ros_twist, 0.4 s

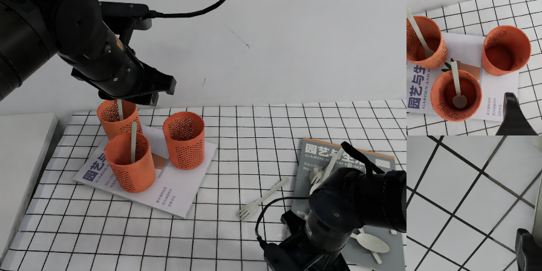R 176 -139 34, -3 -1 -100, 86 51 -3, 9. L 365 130 278, 50 -14 -85, -27 -96 -1, 27. Camera 2 24 580, 67 3 -74, 0 -100 -4

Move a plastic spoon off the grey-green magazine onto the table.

right_twist: {linear: {x: 0.000, y: 0.000, z: -0.021}, angular: {x: 0.00, y: 0.00, z: 0.00}}
right_gripper: {position: 0.000}
left_twist: {linear: {x: 0.000, y: 0.000, z: 0.000}, angular: {x: 0.00, y: 0.00, z: 0.00}}
left_gripper: {position: 0.027}
